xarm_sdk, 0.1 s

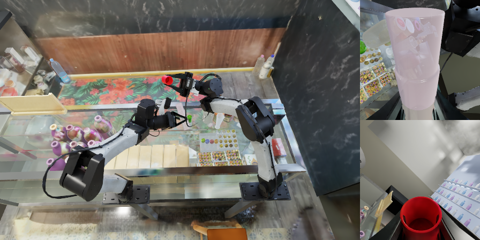R 374 100 345, -4 92 39, 67 -26 69, 34. L 274 46 200, 29 -89 -34, -31 -43 85, 31. Camera -186 48 922, 54 1 -84, -2 -100 -3
right.set_servo_cartesian([374.1, 100.5, 345.4, 60.9, -37.5, -159.1])
right.set_gripper_position(292)
left.set_servo_cartesian([273.6, 46.0, 199.7, 112.0, -23.6, 8.7])
left.set_gripper_position(266)

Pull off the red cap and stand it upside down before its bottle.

right.set_servo_cartesian([369.0, 65.0, 372.9, 51.5, -45.4, -158.2])
right.set_gripper_position(0)
left.set_servo_cartesian([292.4, 18.8, 174.5, 116.3, -39.7, 11.9])
left.set_gripper_position(0)
